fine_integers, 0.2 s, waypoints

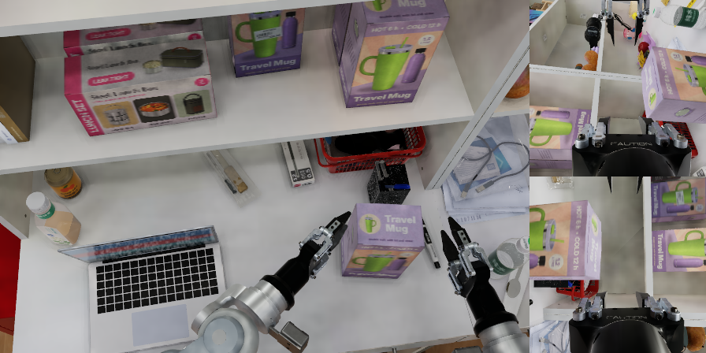R 460 -325 282, 98 11 -17, 17 -2 98, 46. L 491 -140 286, 65 -75 -12, -16 2 -99, 46. Camera 169 40 1172, 44 -5 -90, -11 -99 0
46005,-32465,28174,13090,14012,12240,4645,49132,-14027,28565,-8326,19278,-17709,4552

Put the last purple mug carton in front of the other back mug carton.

46935,-32098,25254,13108,14016,12234,4538,49992,-14667,25511,-8334,19384,-17764,4517
